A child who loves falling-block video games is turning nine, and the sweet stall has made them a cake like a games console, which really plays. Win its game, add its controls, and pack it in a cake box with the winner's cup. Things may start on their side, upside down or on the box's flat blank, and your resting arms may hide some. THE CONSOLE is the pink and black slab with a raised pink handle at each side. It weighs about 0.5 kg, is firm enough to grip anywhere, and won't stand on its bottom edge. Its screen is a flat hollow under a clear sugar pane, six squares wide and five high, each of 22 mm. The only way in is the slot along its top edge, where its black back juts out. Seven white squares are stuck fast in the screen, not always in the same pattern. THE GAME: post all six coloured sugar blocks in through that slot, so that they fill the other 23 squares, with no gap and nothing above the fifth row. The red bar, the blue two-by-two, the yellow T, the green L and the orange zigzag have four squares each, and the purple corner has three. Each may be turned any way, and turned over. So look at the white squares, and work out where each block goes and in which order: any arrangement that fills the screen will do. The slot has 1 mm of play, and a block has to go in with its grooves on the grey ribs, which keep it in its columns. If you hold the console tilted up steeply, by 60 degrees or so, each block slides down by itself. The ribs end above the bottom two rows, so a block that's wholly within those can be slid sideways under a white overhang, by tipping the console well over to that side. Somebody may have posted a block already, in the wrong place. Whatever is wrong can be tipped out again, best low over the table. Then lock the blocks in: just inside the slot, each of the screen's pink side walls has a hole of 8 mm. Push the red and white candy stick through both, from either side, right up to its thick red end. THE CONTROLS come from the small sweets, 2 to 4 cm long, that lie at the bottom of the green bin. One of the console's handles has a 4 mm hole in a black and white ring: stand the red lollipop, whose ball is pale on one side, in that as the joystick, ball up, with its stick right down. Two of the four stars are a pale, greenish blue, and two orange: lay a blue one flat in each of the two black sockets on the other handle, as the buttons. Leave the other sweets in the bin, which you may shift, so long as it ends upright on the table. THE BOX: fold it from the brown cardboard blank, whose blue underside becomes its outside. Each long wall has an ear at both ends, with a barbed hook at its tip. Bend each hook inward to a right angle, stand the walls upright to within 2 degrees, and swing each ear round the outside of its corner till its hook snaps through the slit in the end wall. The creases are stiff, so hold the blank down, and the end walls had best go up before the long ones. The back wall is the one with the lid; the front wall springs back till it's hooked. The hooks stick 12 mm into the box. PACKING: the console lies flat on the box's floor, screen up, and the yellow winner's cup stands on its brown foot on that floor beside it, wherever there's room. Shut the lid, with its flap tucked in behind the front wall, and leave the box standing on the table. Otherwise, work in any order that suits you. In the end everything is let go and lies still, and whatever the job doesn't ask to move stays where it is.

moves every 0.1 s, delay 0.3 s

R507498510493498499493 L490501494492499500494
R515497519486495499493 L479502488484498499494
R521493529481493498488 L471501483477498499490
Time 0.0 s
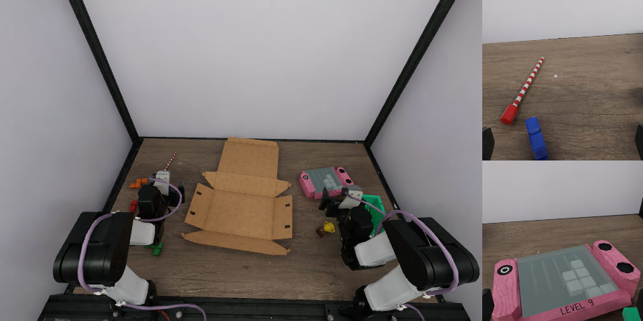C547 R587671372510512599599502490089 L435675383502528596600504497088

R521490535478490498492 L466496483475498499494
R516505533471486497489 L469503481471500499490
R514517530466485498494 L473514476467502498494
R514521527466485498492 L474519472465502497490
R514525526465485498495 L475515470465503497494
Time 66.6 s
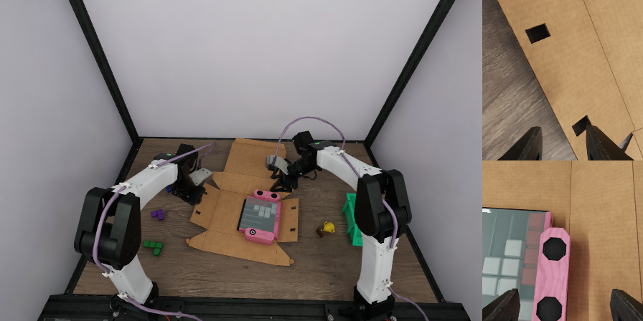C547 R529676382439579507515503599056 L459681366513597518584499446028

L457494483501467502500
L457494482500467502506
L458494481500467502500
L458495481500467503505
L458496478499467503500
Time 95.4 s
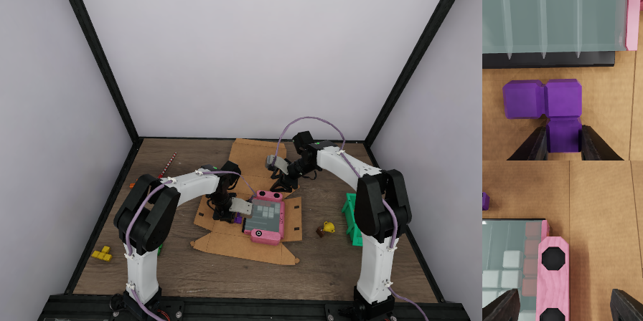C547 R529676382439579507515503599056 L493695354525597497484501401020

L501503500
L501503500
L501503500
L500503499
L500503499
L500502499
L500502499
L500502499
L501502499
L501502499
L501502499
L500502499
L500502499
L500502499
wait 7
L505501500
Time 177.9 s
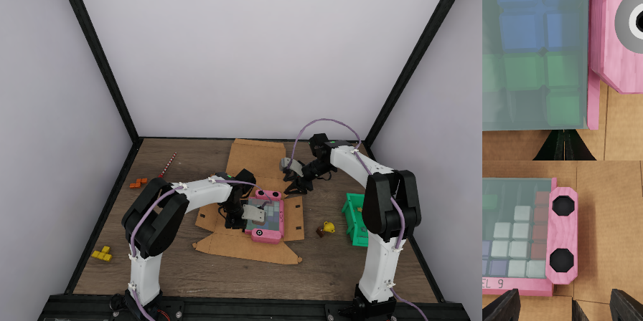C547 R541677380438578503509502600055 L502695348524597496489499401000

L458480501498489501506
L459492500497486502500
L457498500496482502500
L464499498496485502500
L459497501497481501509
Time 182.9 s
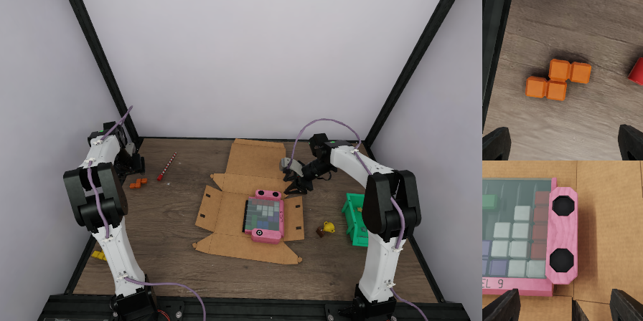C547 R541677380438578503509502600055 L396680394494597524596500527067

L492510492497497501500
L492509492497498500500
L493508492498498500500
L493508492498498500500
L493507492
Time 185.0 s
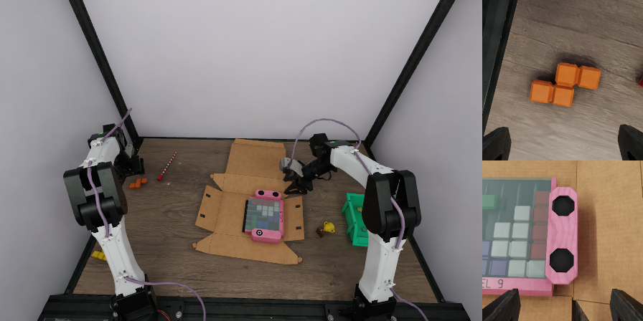C547 R541677380438578503509502600055 L395682394493597523596500530067

L502504495
L501504496
L501504496
L507509505498509500500
L512514515498517500500
L512523521499518500500
L511523524500517501500
L511517522502514500500
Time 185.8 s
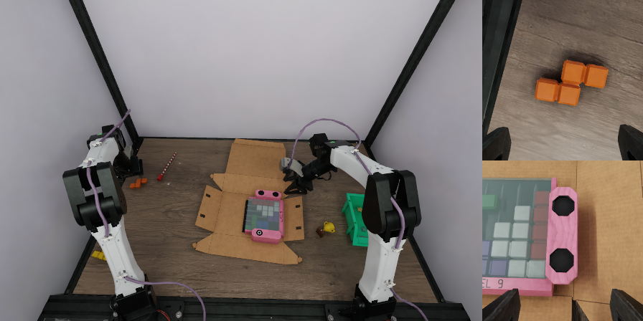C547 R541677380438578503509502600055 L394684393493597522596501529067

L509509523504511501500
L506501522506509501500
L505500520506507501500
L505500518506506500500
L506501517505506500500
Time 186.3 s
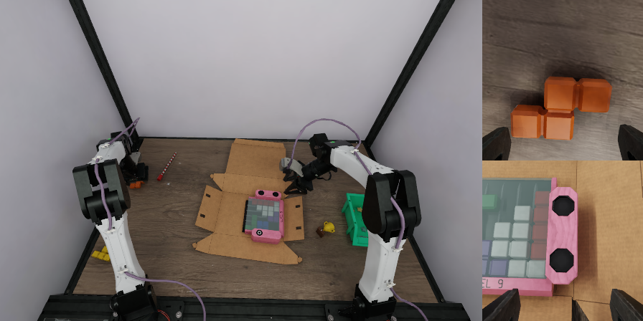C547 R541677380438578503509502600055 L395695396495598517598502518067

L506504516505505500500
L506506516504505500500
L506509516504505500500
L507510514503505499500
L507510513503505499500
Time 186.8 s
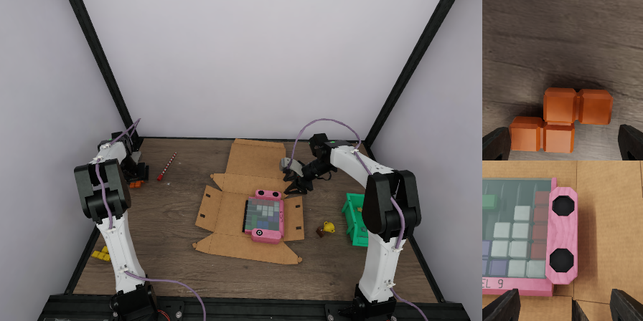C547 R541677380438578503509502600055 L395696398495598519599502516067

L509509511502505499500
L509505509502505498500
L509498509503505499500
L509498509503505499500
L509498509503505499500
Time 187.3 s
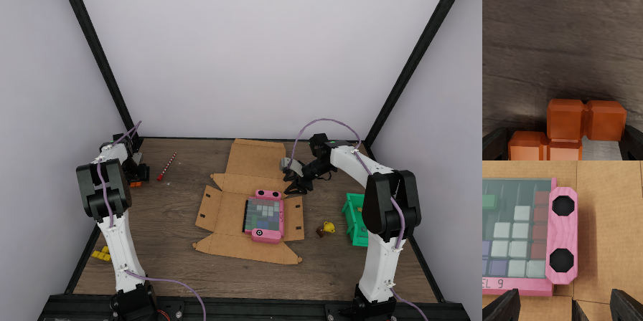C547 R541677380438578503509502600055 L394699399494598519599502516067

L509498509503505499500
L509498509503505499500
L509498509503505499500
L508498508503504499500
L505498506502503500500
L502499503
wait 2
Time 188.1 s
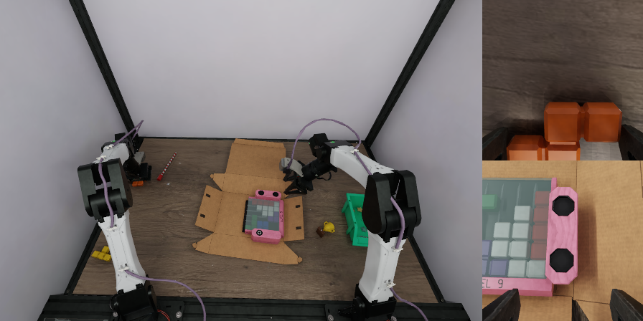C547 R541677380438578503509502600055 L396699401496598521599501513067

hold
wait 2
L499500499500500500495
L500500499500500500495
L500500500500500500490
L500500499500500500490
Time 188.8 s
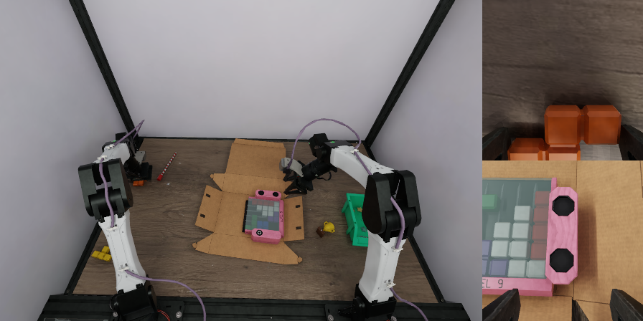C547 R541677380438578503509502600055 L396699402496597522599501512067

L499500499500500500495
L500500499500500500495
L500493499500500500495
L500487499500500500505
L499481499
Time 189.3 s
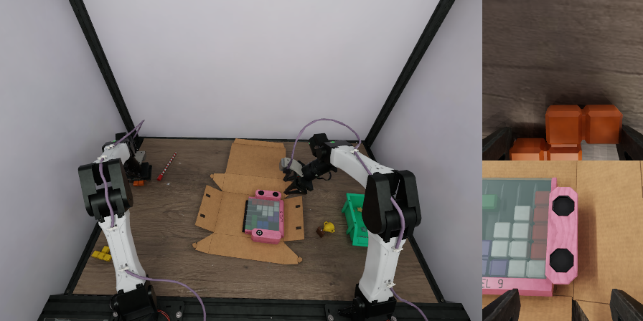C547 R541677380438578503509502600055 L396699402496597522599501512064

L499476499
L499477500501486496500
L500482499501472492500
L500487497501459489500
L500488497501452487500
L506491499500464495500
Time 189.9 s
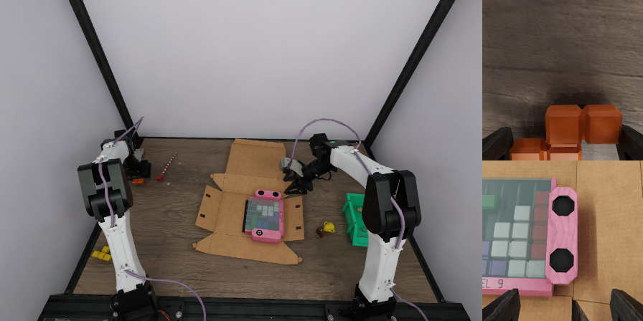C547 R541677380438578503509502600055 L396696403496597523599501515064

L511492500499477503500
L514494501497489509500
L510494500497494509500
L501497497498495507500
L493500495499495505500
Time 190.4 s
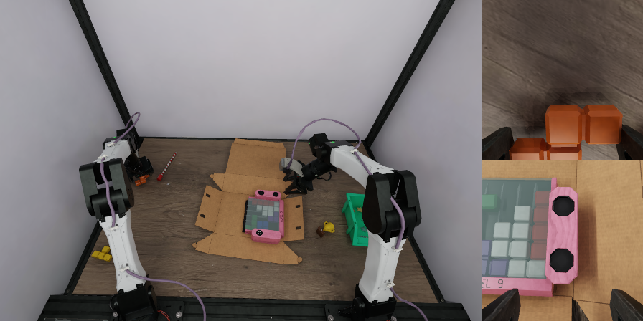C547 R541677380438578503509502600055 L399696403495598521587494549064

L487503493499494504500
L489506493499495504500
L489506495499495504500
L490507496500495503500
L490504496500495503500
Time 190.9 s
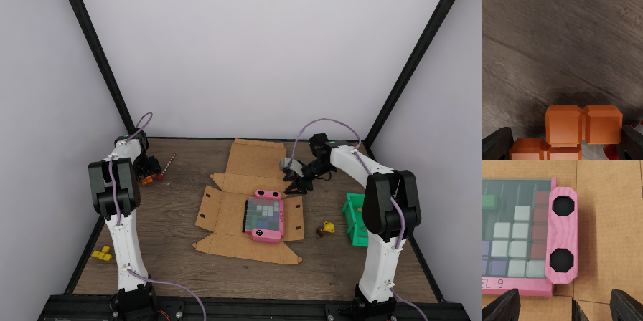C547 R541677380438578503509502600055 L404697404490598519588499548064

L491504495499495503500
L491502495499495503500
L491501496499495502500
L491501496499495502500
L492501496499496502500
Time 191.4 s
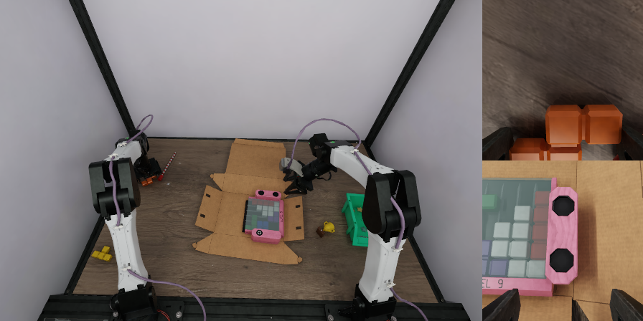C547 R541677380438578503509502600055 L403698404489598519587500549064

L492501496499496502500
L492501496499496502500
L492501496499496502500
L492501496499496502500
L492501496499496502500
L493501496499496502500
L495501496
L496501497
L497501497
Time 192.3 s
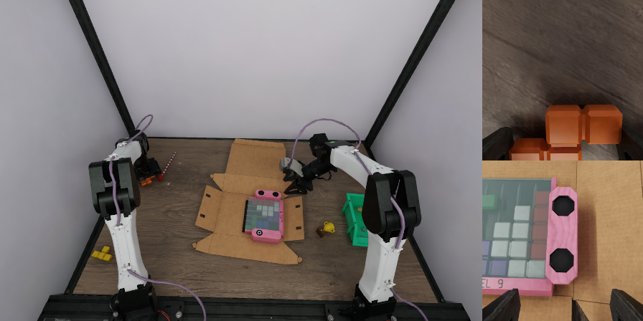C547 R541677380438578503509502600055 L403698404488597519586501550064

L498501497
L498501498
L498501498
L498501498
L498501498
L498501498
L498501498
L498501498
L498501498
L498501498
L498501498
L498501498
L499501498500500500509
L499501498
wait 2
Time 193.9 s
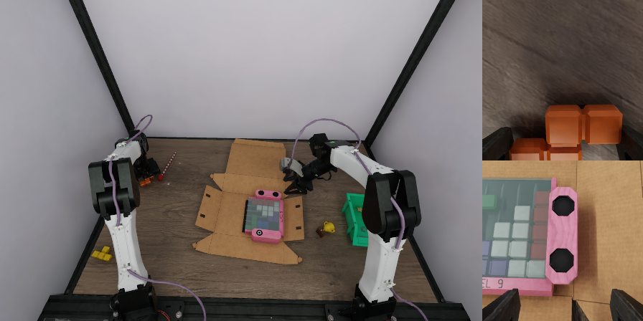C547 R541677380438578503509502600055 L402698403486597518585502552064

hold
L500490499
L500481499
L500472500
L499464499
L499465501501501500514
L500470502501502501500
L501472491
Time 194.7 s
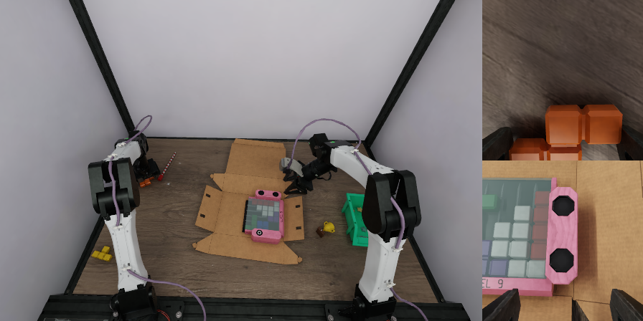C547 R541677380438578503509502600055 L401698402486598517585503552064

L501471483501501500491
L501469479502501500495
L501469481503501501494
L501470486504502501500
L503475490503502501500
